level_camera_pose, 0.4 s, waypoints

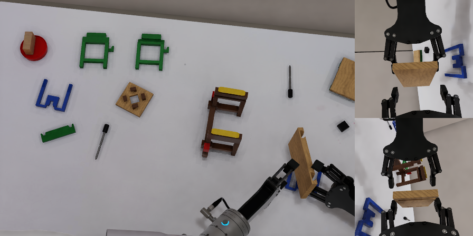R 258 899 205, -80 7 59, 9 -97 24, 66. L 210 900 207, 71 24 66, -10 97 -24, 71. Camera 993, 0 94 34, 100 0 0
R565725301420507559509403524066 L553725302571524566490597476071

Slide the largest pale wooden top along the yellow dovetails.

R565725301420507559509403524025 L558726308571523566490597477072
